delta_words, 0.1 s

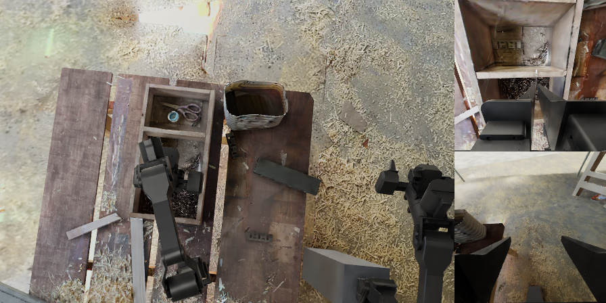R 471 1185 120, 8 64 76, 99 1 -12, 86. L -144 1339 96, 9 99 7, 99 -9 -12, 2. Camera 1480, 1 99 13, 100 -1 0

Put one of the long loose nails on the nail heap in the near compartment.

R right 0 tipaway 0 L left 3 near 15 tipleft 1 close 2
